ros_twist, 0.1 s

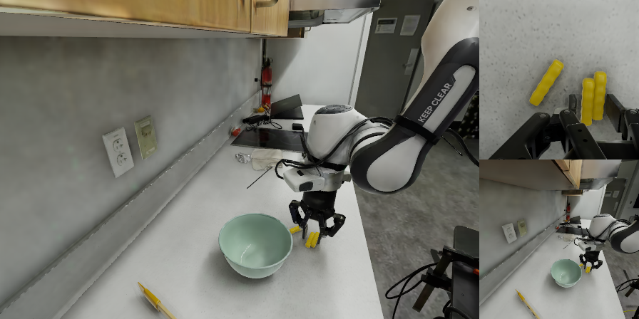R 496 65 16, 0 1 -100, -99 -15 0, 32. Camera 344 542 484, 58 -68 -45, -77 -64 -1

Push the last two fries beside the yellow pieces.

twist: {linear: {x: -0.005, y: -0.004, z: 0.040}, angular: {x: 0.00, y: 0.00, z: 0.00}}
gripper: {position: 0.032}
